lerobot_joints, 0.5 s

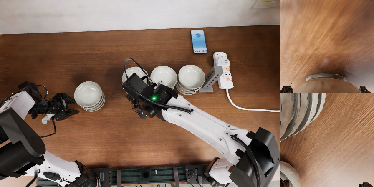R joints 47 97 76 -46 4 102, 279 36 141, 31 24 -92, -76 -52 -39, 51. L joints 31 108 62 -50 33 -80, 299 325 45, 21 -51 -84, 92 38 0, 52. Camera 66 24 793, 36 0 -93, -4 -100 -1
{"right_j1.pos": 47.0, "right_j2.pos": 97.3, "right_j3.pos": 75.7, "right_j4.pos": -46.4, "right_j5.pos": 3.7, "right_j6.pos": 102.1, "right_grip.pos": 55, "left_j1.pos": 30.9, "left_j2.pos": 107.7, "left_j3.pos": 62.2, "left_j4.pos": -49.6, "left_j5.pos": 32.9, "left_j6.pos": -79.7, "left_grip.pos": 55}

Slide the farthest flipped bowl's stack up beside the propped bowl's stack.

{"right_j1.pos": 47.0, "right_j2.pos": 97.3, "right_j3.pos": 75.7, "right_j4.pos": -46.4, "right_j5.pos": 3.7, "right_j6.pos": 102.1, "right_grip.pos": 55, "left_j1.pos": 30.9, "left_j2.pos": 108.4, "left_j3.pos": 62.2, "left_j4.pos": -49.8, "left_j5.pos": 34.3, "left_j6.pos": -81.0, "left_grip.pos": 55}
